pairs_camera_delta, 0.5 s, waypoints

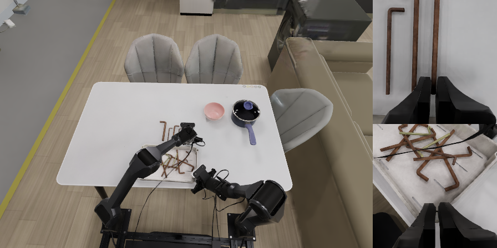R 50 271 1013, -48 -1 88, 72 -58 39, 2. L 11 106 1168, 0 28 96, 100 7 -2, 5. Camera 1045, 0 -56 -83

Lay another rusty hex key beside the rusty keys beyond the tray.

R: position x=+1 y=+2 z=+1 rotation rx=-0.5 ry=+0.3 rz=-0.3 grip=+1 | L: position x=+2 y=-4 z=-1 rotation rx=+1.1 ry=+0.7 rz=-0.2 grip=-5
